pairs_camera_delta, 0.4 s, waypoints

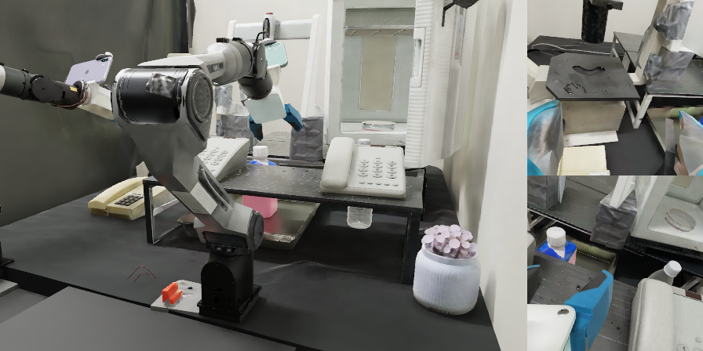R 35 -105 957, 27 25 93, 95 -24 -21, 75. L -328 -147 1163, 55 13 83, 83 -6 -55, 72. Camera 380, 1 -97 -23

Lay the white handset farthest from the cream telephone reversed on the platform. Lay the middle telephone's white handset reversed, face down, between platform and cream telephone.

R: position x=-29 y=+3 z=-62 rotation rx=-14.0 ry=-5.4 rz=-1.9 grip=-1 | L: position x=+50 y=-3 z=-67 rotation rx=-10.0 ry=+3.1 rz=+3.8 grip=-1
